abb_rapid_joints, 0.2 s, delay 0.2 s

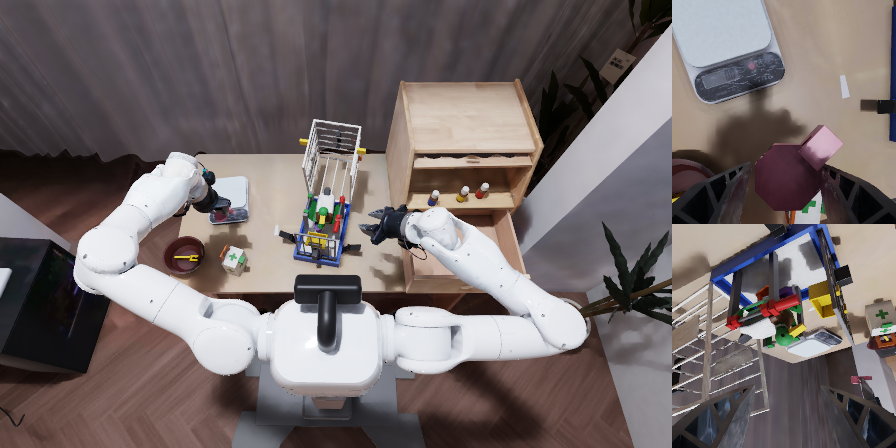R joints -66 -5 68 -136 -92 -45 -2, 368 -105 309, 48 60 -64, -77 64 2, 44. L joints -47 -32 68 -89 -119 59 -5, 436 355 209, 11 -16 -98, -18 -97 14, 41. Camera -173 -10 1274, 48 -1 -88, 1 -100 1
T_ROB_R: MoveAbsJ [-66.2,-5.3,68.5,-136.4,-92.1,-45.3,-2.2], vmax, fine, tool0;
T_ROB_R: g_MoveTo 44.4;
T_ROB_L: MoveAbsJ [-47.2,-32.2,67.7,-89.1,-118.9,59.4,-5.3], vmax, fine, tool0;
T_ROB_L: g_MoveTo 41.2;

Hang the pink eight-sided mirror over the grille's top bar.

T_ROB_R: MoveAbsJ [-63.3,-22.0,65.0,-138.1,-56.4,-41.0,31.6], vmax, fine, tool0;
T_ROB_R: g_MoveTo 44.6;
T_ROB_L: MoveAbsJ [-61.8,-32.7,71.9,-103.3,-118.6,57.5,-11.9], vmax, fine, tool0;
T_ROB_L: g_MoveTo 0.0;
